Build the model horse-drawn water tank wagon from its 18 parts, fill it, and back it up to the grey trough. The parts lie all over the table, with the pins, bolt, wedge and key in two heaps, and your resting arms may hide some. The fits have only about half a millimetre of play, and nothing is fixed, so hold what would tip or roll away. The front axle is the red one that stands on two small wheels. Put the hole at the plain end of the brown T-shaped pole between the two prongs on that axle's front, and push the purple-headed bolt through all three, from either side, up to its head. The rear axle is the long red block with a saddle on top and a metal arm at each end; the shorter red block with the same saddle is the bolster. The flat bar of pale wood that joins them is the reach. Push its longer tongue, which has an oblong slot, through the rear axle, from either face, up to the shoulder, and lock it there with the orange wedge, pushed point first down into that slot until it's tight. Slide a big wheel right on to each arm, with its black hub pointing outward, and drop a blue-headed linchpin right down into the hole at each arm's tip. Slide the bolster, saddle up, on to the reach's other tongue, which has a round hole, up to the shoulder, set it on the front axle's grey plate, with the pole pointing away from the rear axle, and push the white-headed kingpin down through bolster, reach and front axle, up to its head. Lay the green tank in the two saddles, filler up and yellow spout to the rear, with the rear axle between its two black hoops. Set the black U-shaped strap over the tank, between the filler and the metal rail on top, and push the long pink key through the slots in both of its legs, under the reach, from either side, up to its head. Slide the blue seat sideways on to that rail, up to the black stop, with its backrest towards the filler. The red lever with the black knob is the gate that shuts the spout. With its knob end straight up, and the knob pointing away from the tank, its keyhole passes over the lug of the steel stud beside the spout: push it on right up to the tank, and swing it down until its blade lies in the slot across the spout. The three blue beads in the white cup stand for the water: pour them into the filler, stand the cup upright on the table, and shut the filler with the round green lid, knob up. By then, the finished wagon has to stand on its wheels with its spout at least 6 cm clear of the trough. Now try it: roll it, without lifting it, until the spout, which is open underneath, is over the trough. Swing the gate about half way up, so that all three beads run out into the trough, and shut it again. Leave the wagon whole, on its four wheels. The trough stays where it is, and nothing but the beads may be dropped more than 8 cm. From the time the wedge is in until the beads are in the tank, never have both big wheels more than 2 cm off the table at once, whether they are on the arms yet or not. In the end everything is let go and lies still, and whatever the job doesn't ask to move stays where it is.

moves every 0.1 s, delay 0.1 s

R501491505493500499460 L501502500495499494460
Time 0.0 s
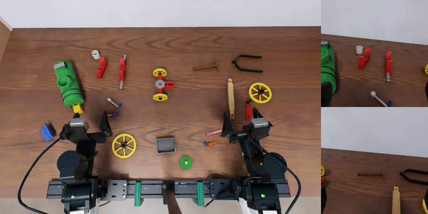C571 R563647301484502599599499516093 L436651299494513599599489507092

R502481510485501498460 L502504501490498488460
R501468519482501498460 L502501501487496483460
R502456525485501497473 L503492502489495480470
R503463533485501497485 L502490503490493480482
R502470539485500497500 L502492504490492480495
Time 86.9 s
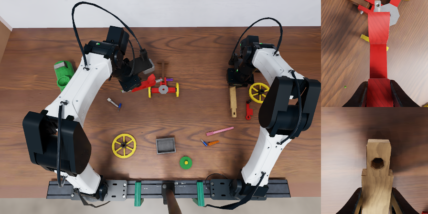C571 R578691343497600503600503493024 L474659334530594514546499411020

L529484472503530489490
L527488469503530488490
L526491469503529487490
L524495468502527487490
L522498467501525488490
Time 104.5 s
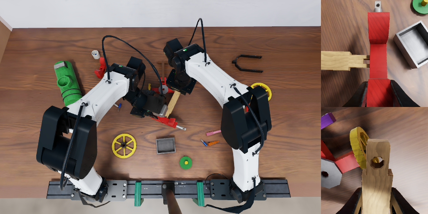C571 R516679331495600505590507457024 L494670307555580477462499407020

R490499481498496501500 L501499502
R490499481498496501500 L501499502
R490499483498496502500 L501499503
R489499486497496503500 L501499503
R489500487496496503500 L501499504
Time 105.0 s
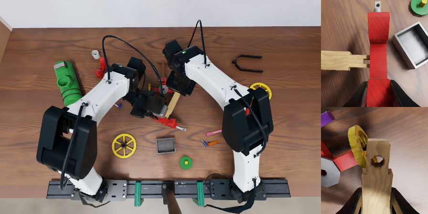C571 R516679330497600508590506457024 L494670306555580476462498407020

R488500487496496503500 L501499504
R488500487496496503500 L501499504
R489500487496496503500 L501499504
R489500488496497504500 L501499504
R489500488496497504500 L501499504
R489500488496497504500 L501499504
R489500488496497504500 L501499504
R489500488496497504500 L501499504
R489500487496497504500 L501499504
R489500488496497504500 L501499504
R489500488496497504500 L501499504
R489500488496497504500 L501499504
R492500491497497503500 L501499504
R494501494497498503500 L501499504
R496502496498498502500 L501499504
R498502498498499502500 L501499504
R499502501 L501499504
R500503502499499501500 L501499503
R499504502498498502500 L501499503
R498505502498498503500 L501499503
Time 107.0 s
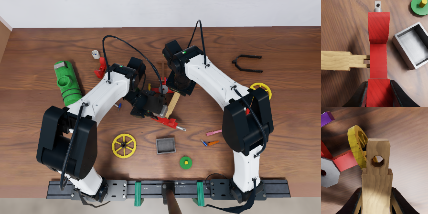C571 R516679330497600508590506457024 L494670306555580476462498407020

R497505502497497503500 L500499502
R497506502497497504500
R497506502497497503500
R497506501497497503500
R497506501497497503500
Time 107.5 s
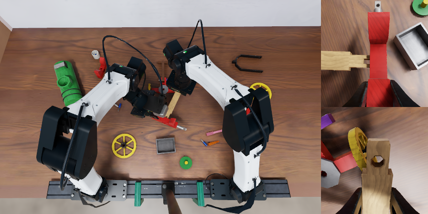C571 R516679331496600508590507457024 L495670307555580477462499407020

R497506501497498503500
R496506501497498503500
R497506501497498502500
R498505501498499502500
R499503500
R500502499
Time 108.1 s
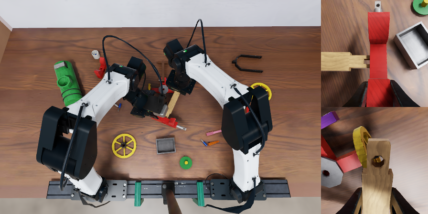C571 R515679331493600506591509459024 L494670307555580477463499407020

R500502499
R500502499
R500502499
R500502499
R501502499
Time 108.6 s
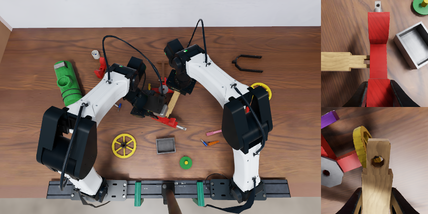C571 R515680331493600506591509459024 L494670307555580477463499407020

R501502500
R501502499
R501502499
hold
R499501499
R498501498500500500500
R497501497
R497501495
R497501494
R497502492
R496502491499499500500
R496502490
R496500490
R496500489
